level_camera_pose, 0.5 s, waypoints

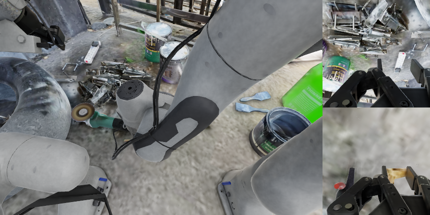R -78 633 258, 0 100 0, -2 0 -100, 36. L -354 306 459, -2 89 47, -100 -4 4, 50. Camera 701, -1 82 57, 100 1 0
R481658315500600500498500400036 L411576365498589547400496504050

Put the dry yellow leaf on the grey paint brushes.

R515631336500600500471500404000
